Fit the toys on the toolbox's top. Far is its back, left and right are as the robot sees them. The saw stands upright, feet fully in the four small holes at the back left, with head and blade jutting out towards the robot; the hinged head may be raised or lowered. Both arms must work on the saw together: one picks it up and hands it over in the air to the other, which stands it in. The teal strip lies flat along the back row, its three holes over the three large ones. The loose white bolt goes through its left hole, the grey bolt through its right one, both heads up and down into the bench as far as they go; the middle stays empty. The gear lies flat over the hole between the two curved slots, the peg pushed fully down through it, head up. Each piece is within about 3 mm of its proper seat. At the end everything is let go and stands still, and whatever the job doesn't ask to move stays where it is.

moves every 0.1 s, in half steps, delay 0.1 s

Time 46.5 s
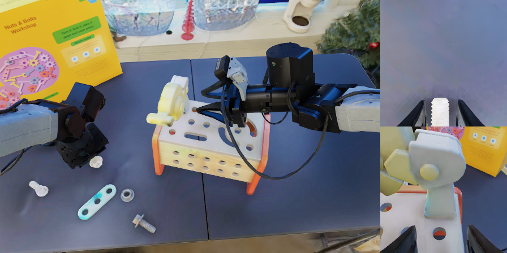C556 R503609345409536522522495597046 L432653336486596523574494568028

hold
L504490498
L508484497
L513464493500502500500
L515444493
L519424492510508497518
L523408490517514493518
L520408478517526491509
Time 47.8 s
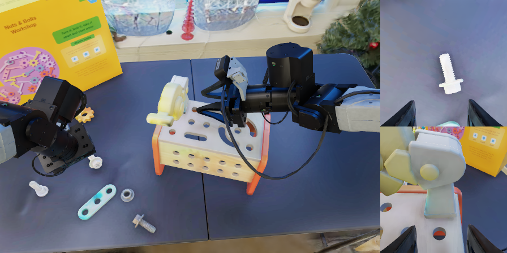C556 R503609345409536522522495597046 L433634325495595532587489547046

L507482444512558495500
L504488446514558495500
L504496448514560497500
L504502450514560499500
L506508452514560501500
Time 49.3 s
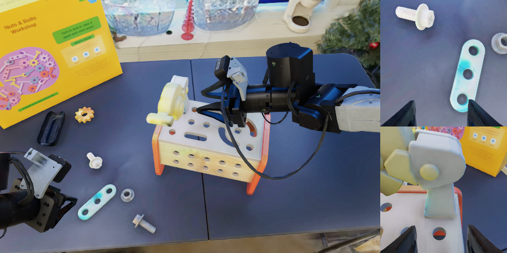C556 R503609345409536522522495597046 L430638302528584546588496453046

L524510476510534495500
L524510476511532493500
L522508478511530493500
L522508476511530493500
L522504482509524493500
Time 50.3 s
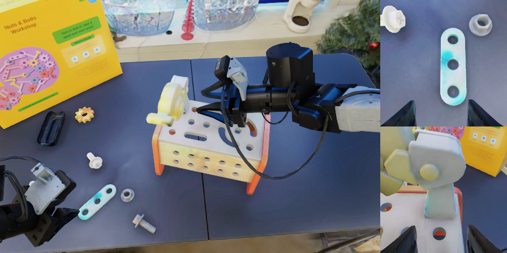C556 R503609345409536522522495597046 L432641298538581545575501434046

L513500493501506492500
L508498495500504494500
L504500496
hold
hold
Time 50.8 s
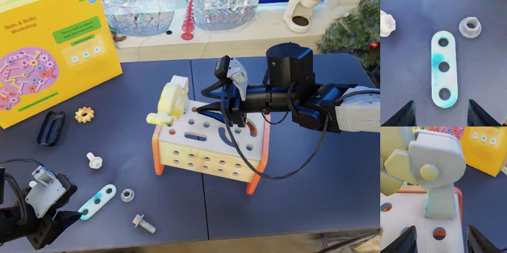C556 R503609345409536522522495597046 L434641297542579544573499432046

hold
hold
L498506498
L499510494500498500500
L502516494
L506518497502500498500
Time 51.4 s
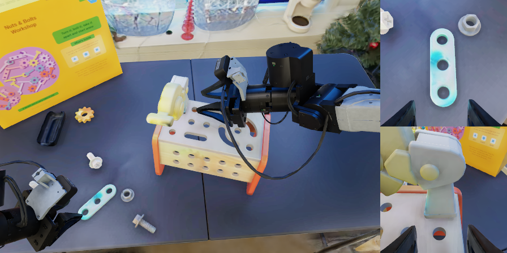C556 R503609345409536522522495597046 L433642296542579544573499432046

L513528507
L517534511
L518530505494498500500
L512532501490496501500
L509526507494494501500
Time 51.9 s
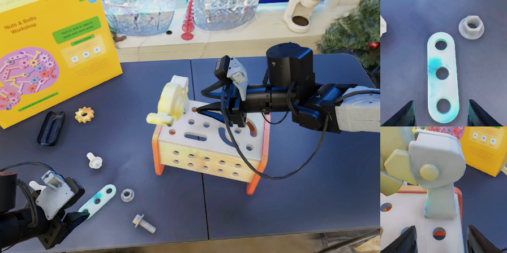C556 R503609345409536522522495597046 L436647298544577546572500430046

L507528507494494503500
L506528502492494503500
L502524502494494503500
L502522504494494503500
L504522502494496503500
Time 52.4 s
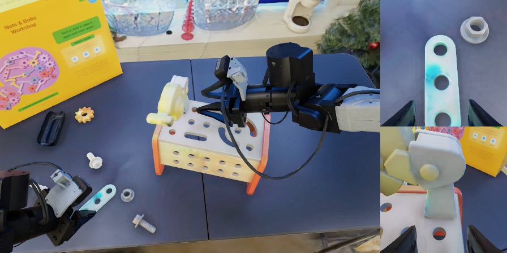C556 R503609345409536522522495597046 L438650300544577546572500431046

L504522502494496503500
L502516500496496504500
L500512500496496504500
L498510500496496502500
L498510500496496502500
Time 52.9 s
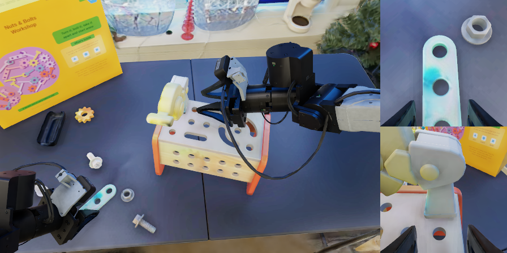C556 R503609345409536522522495597046 L439652301544578545572500431046

L498508498496496502500
L498508498496496502500
L498506498
L498506498
hold
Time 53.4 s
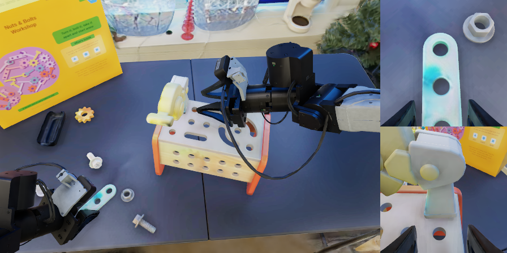C556 R503609345409536522522495597046 L439653301543578545573499432046

hold
hold
hold
R503494490500498498500 L502498500500500500473
R502488480500494498500 L502498500500500500473
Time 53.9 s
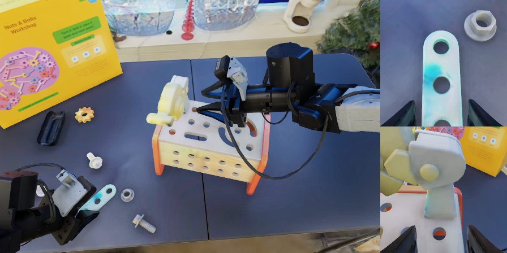C556 R503609345409536522522495597046 L439653301542579545573499432039

R509474461500490494500 L500490502500500500487
R517454445502486494500 L500480502500500500490
R512436423508478497500 L505452506504504500490
R506434408512474499500 L513424515508510501490
R496456405512472497500 L528402530516518501490
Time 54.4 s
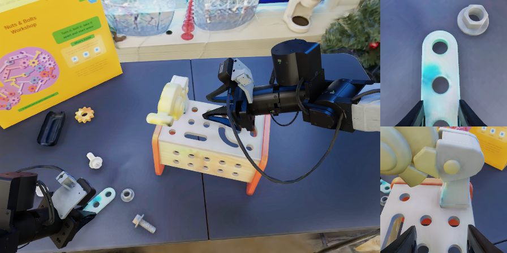C556 R506606338411542518517494598046 L439652298542581541573496432030

R493478411512474495500 L539388541526524500490
R494496421509478493500 L539394537526528500490
R496506425509480491500 L544398528524530500490
R496512425511480489500 L550396522524534500490
R498516428513482489500 L554394521524536498490
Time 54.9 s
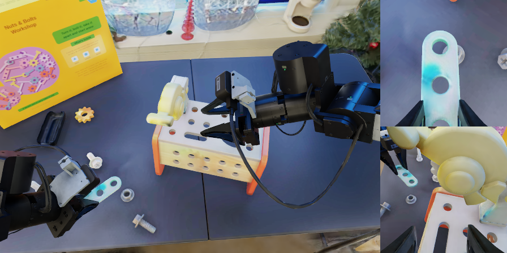C556 R503600324410544508502486599046 L445637301546579540563502422030

R502518432513484489500 L561396519524536496490
R507520436513486489500 L567400516524538496490
R509520441513486489500 L567410510520538498490
R512518453511490491500 L573422510518538499490
R513516463507492491500 L579428513518536499490
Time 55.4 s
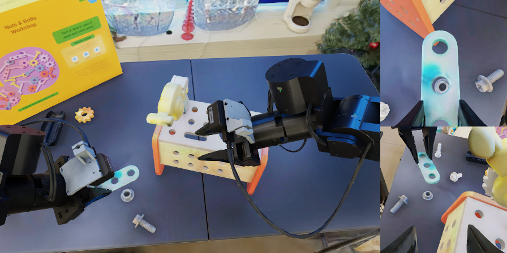C556 R501602312412548502490478597046 L457622303554576536544511411030

R515514469505494492500 L579434511516534501490
R512512477502496494500 L571444512516530503490
R514510481 L561454513516524503490
R513512485 L551462514514520503490
R513512485 L541466513512516501490
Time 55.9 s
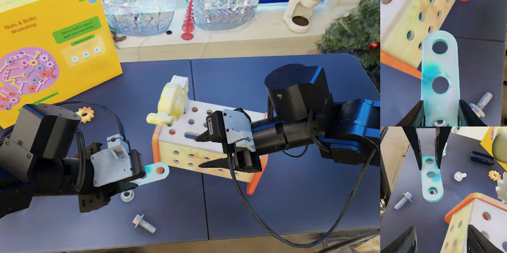C556 R501602310413549501487475596046 L471615303560575529525517405030

R513512485 L535466515512512501490
R513512485 L527468512512510501490
R509508489 L525468512512508499490
R505506492 L523470512510508499490
R502504496 L525470512510508499490
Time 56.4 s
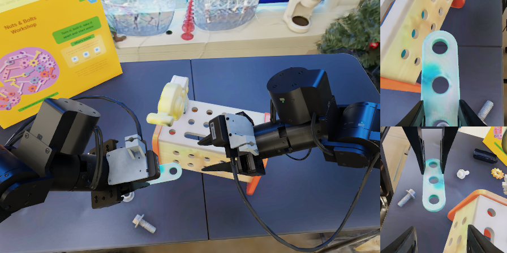C556 R503603308414551501486476596046 L477614304560576526518519404030

R502504498 L525468514510508499490
L525470512512508499490
L519470514510506499490
L513472513510504497490
L511470515508502497490
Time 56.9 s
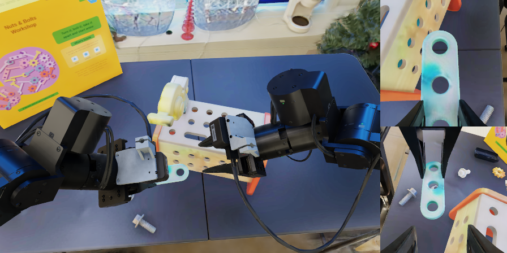C556 R503604308414551500486476596046 L480614304560576525515521403030

L509470513508502497490
L509470511508502497490
L509470511508504497490
L507478509506502497490
L504488504
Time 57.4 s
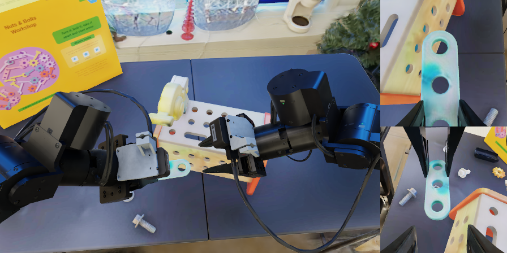C556 R503604308414551500486476596046 L481612305561575527514523404030

hold
hold
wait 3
R492504497
R482508495500498502500
R467516491500496502500
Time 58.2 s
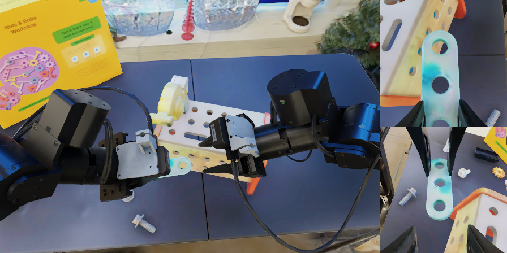C556 R503604307414551500486476596046 L481611305561574528514524404030

R454524492500494504500
R460532497
R460534501
R462522503
R460518503
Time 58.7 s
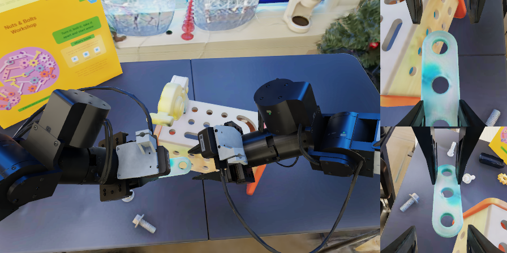C556 R498607305413550498483474595046 L481611305561574528514524404030

R461512507
R465502509
R465504511
R465506511
R463510511
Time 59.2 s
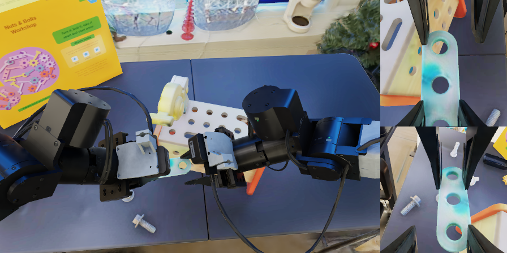C556 R494609304413550496482475595046 L481611305561574528514524404030

R465512509
R471512510
R475512510
R479512512
R479512512
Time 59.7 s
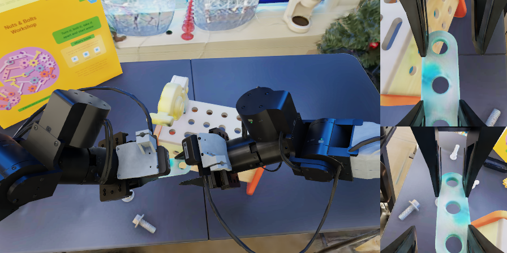C556 R492609304413549496481474595046 L481611305561574528514524404030

R479510512
R481512512
R487512509
R494512505
R496510504 L502498496
R498510502 L504498496
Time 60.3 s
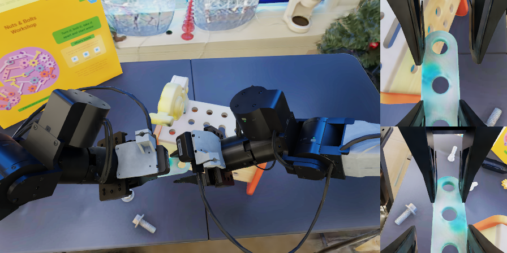C556 R490610305413549497483475595046 L480611306560575528515525404030

L502500496
R502486496
R502482496502496504500 L496502502
R502482496 L496502502
R500484494 L496502502
R500484494 L496502502
R502484496 L496502504
R502484496 L496502504
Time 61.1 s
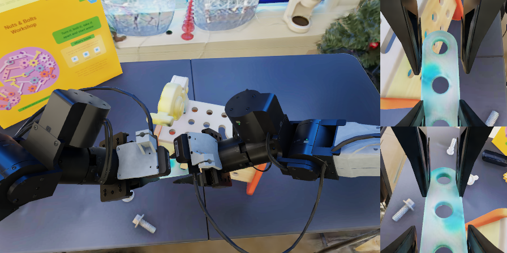C556 R489613306414551498484476596046 L481610305562574527514524404030

R502484496
R502488498
R500494500
hold
hold
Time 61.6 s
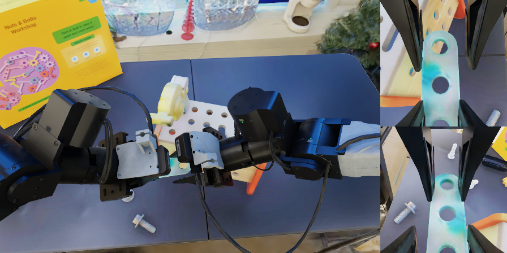C556 R489611305413549497483475595046 L481611305561574528514524404030

hold
R500502502500500500474
R500502502500500500474
R500502498498500500488
R500504498498500500490
R500502498498500500490
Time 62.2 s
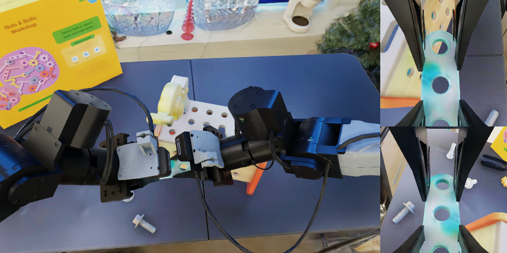C556 R490611306413549498484475595030 L481611305561574527513524404030

R500504498498500500490
L500500500500500500517
R500504498 L500500500500500500517
L500500500500500500511
hold
hold
